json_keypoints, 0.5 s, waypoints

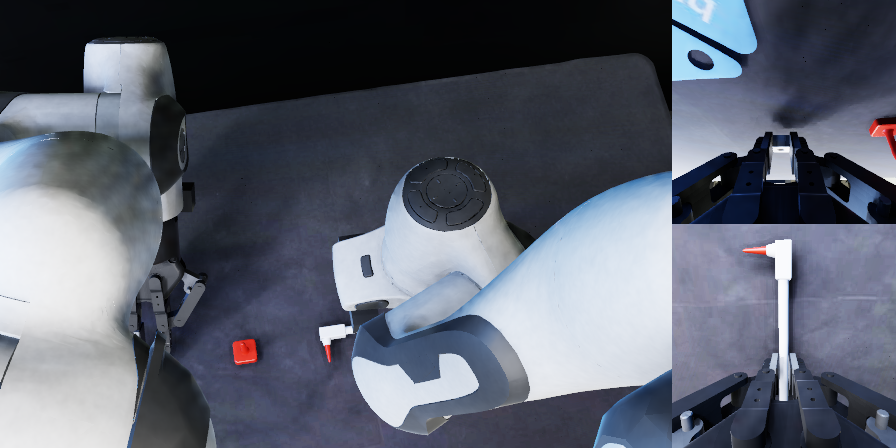R 424 -157 25, 0 0 -100, 100 0 0, 8. L 439 131 30, -68 12 -73, -16 -99 -1, 16. Camera 144 -26 1000, 38 -6 -92, -15 -99 0
{"right": {"points": [423.5, -157.0, 145.4, 409.3, -157.0, 25.4, 437.7, -157.0, 25.4]}, "left": {"points": [519.9, 117.6, 117.6, 435.8, 113.8, 30.2, 441.4, 149.0, 30.6]}}

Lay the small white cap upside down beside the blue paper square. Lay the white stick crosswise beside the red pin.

{"right": {"points": [424.3, -156.6, 144.2, 394.3, -156.7, 24.1, 454.9, -156.7, 24.3]}, "left": {"points": [524.3, 116.6, 107.0, 436.1, 97.9, 22.2, 444.3, 158.1, 22.1]}}
